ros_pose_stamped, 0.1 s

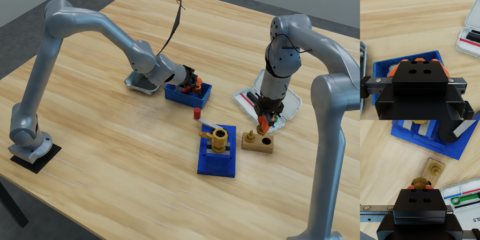R 306 -204 136, 0 1 -100, 78 63 1, 20. L 447 78 93, 74 -13 -67, -17 -99 0, 40. Camera -380 -279 863, 61 30 -74, 45 -89 0
right_pose: {position: {x: 0.3063, y: -0.2043, z: 0.1355}, orientation: {x: 0.431, y: 0.902, z: 0.004, w: 0.001}}
right_gripper: {position: 0.0200}
left_pose: {position: {x: 0.4466, y: 0.0778, z: 0.0929}, orientation: {x: 0.909, y: -0.080, z: 0.407, w: 0.034}}
left_gripper: {position: 0.0404}

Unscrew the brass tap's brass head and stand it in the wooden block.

right_pose: {position: {x: 0.3368, y: -0.2203, z: 0.0960}, orientation: {x: 0.510, y: 0.860, z: 0.001, w: -0.002}}
right_gripper: {position: 0.0000}
left_gripper: {position: 0.0410}
